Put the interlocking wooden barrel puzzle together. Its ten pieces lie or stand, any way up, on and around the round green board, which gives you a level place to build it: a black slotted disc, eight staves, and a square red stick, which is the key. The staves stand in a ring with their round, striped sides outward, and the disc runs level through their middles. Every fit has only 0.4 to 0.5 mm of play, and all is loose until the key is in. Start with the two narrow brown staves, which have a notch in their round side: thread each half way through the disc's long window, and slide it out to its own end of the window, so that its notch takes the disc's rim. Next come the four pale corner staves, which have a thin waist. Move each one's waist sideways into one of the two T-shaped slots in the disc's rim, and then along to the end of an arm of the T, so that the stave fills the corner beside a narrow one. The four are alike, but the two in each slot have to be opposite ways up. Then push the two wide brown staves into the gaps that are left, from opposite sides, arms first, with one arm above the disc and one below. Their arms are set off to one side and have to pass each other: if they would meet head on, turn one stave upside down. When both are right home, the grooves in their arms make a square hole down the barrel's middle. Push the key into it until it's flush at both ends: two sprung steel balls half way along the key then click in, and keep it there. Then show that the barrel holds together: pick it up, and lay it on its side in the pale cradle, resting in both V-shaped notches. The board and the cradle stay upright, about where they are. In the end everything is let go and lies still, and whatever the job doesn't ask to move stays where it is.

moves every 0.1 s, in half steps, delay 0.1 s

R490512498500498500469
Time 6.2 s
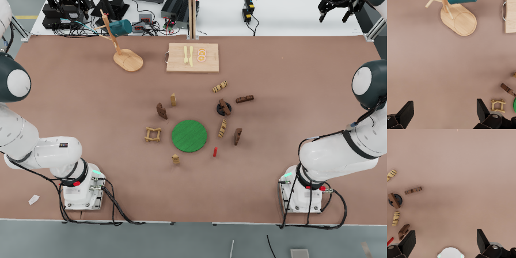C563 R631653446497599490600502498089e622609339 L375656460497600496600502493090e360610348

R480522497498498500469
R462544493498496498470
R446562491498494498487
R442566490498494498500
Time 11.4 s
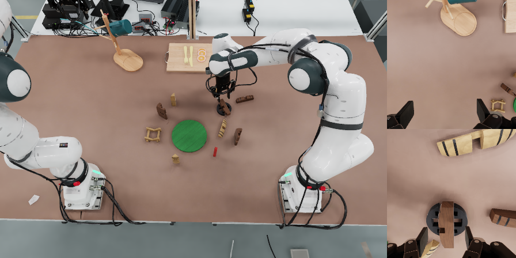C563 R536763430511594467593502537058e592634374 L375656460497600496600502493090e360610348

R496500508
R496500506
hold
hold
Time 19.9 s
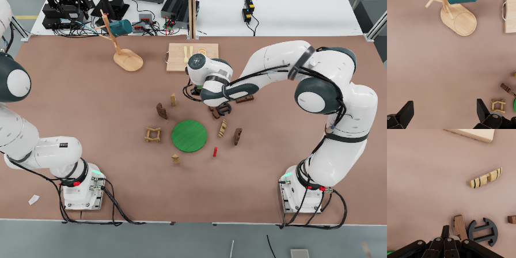C563 R508747428512596525597483520000e586623354 L375656460497600496600502493090e360610348

R512522502478494499540
R514532502470494499528
R516540504462492497514
R514546506460492497500
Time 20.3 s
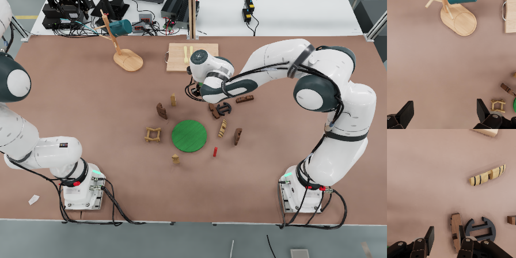C563 R511750429512598516596484524041e586624357 L375656460497600496600502493090e360610348

R512548506456490497500
R510550506456490499500
R508548504456490501500
R506542504460492501500
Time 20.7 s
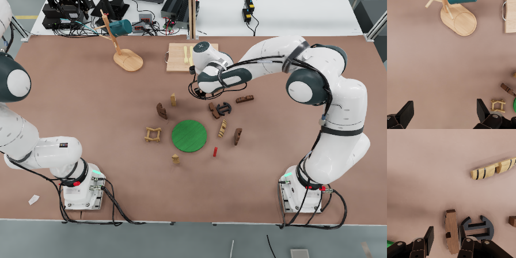C563 R515758431514599494594489533042e585631366 L375656460497600496600502493090e360610348

R502532500466494501500
R498524498472496503500
R494518494476496503500
R494514492478496503500
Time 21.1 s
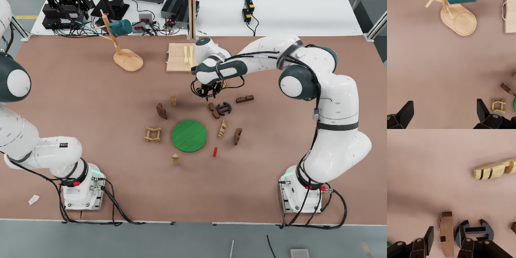C563 R518763432514597481593494537042e584638373 L375656460497600496600502493090e360610348

R496510492478496503500
R496508492482498502500
R496508492482498502500
R498508492482498502500
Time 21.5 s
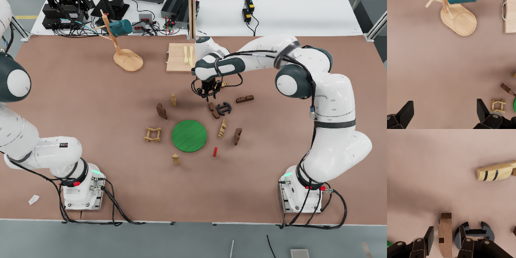C563 R518765433514596475592496539042e584642376 L375656460497600496600502493090e360610348

R496504490484498502500
R494500490488500502500
R492498490492500502500
R492494488494500502500
